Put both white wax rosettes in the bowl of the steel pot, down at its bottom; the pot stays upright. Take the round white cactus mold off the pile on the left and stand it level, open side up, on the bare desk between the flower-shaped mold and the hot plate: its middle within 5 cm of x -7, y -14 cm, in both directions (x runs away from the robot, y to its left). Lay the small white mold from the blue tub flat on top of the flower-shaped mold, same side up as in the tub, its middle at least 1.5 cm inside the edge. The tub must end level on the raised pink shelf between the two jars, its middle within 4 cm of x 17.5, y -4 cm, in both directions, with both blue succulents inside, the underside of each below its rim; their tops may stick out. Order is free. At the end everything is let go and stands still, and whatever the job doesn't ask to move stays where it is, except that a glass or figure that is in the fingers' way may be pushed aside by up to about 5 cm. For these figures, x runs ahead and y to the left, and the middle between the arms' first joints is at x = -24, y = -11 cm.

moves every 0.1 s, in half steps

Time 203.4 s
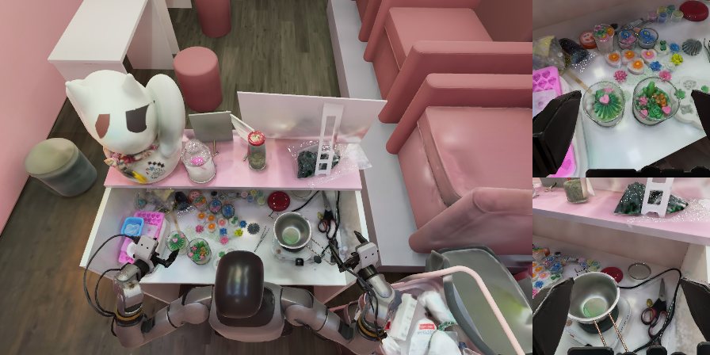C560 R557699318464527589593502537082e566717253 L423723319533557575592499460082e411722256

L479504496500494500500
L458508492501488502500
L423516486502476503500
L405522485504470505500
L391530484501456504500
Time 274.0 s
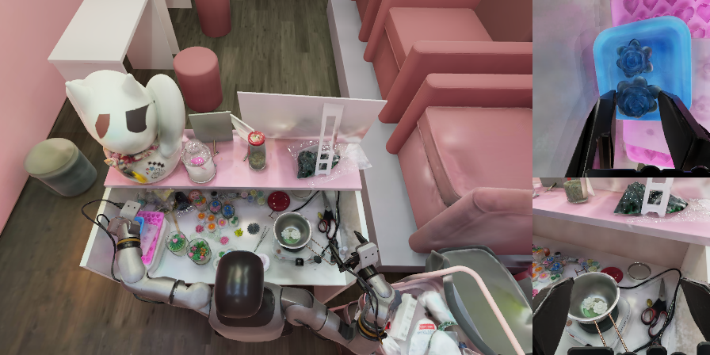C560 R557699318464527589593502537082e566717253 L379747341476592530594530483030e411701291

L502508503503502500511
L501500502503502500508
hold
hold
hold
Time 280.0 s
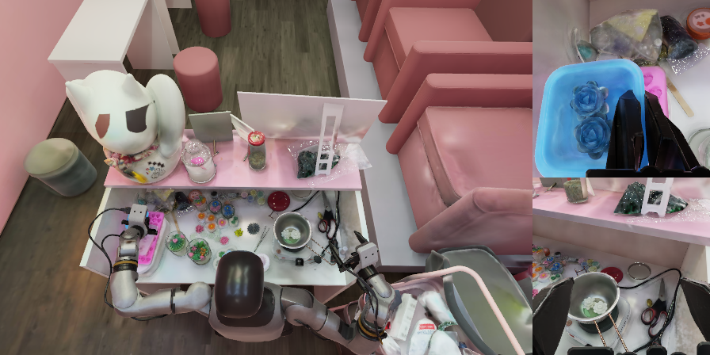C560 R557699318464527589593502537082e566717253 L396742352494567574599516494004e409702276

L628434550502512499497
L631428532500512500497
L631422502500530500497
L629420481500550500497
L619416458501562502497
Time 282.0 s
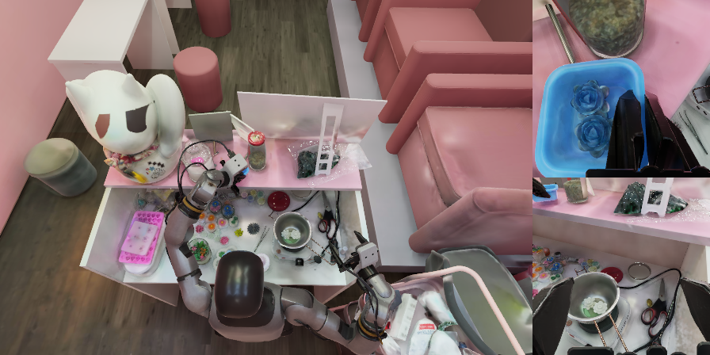C560 R557699318464527589593502537082e566717253 L483706374551568552562513422004e441688317

L492514516507496502497
L499508506508500501497
L501502502506500501515
L503500498503502500515
L502498499501500502511
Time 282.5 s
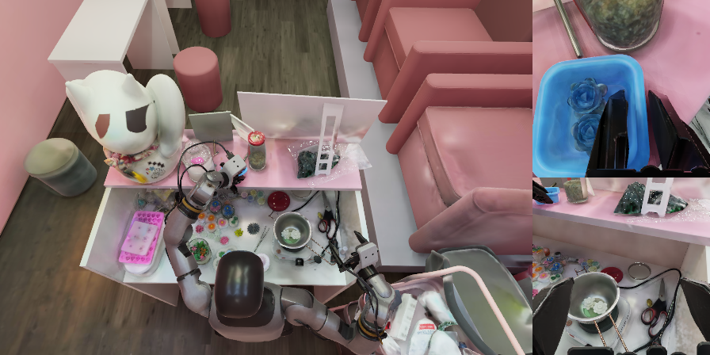C560 R557699318464527589593502537082e566717253 L482709375550567555563515424017e439691318

L503492498
L502492499
L502492499
L502490499
L500490500
L502490499
L502490499
L502490499
L500490500
L500490500
L502490499
L500490500
L500490500
L500490500
L500490500
L500490500
L500490500
L498462494
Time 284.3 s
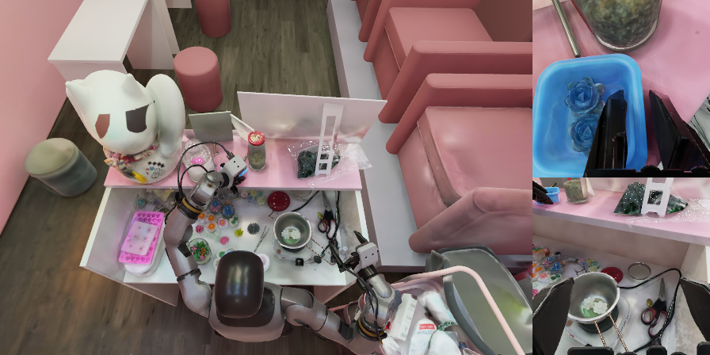C560 R557699318464527589593502537082e566717253 L483708375551567554563515423017e439690318

L496434488
L487424457502508503512
L479434428501514504512
L482454418501518504506
L492470425499520506500
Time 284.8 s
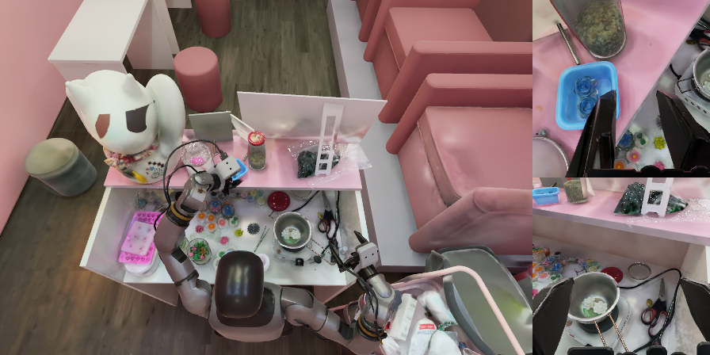C560 R557699318464527589593502537082e566717253 L480693363556565551555516418029e437683311

L502488453498514504500
L504494479500506503500
L502502496
hold
hold
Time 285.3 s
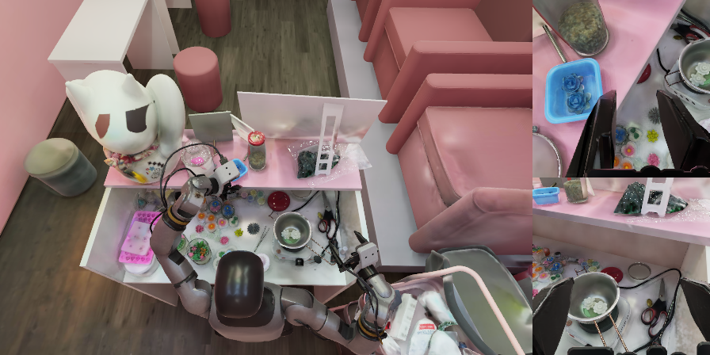C560 R557699318464527589593502537082e566717253 L480692359558566548552516416029e435682309

hold
hold
hold
hold
hold
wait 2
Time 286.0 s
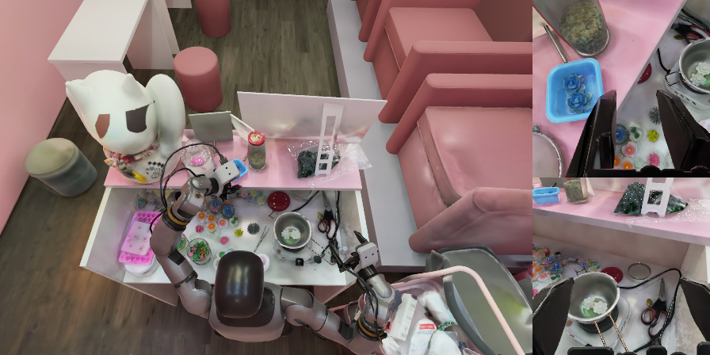C560 R557699318464527589593502537082e566717253 L480692359557566548552516416029e435681309

hold
hold
hold
hold
hold
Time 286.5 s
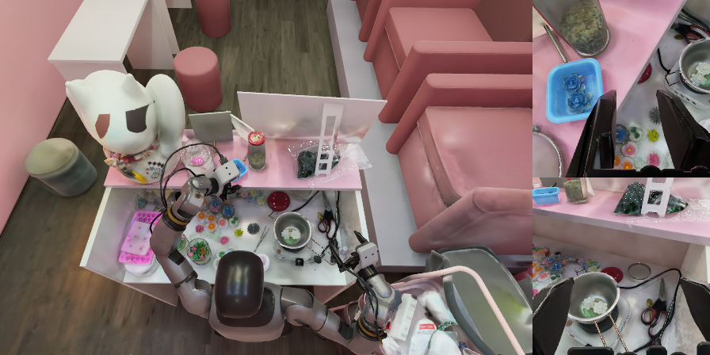C560 R557699318464527589593502537082e566717253 L480692359557566548552516416029e435681309

done
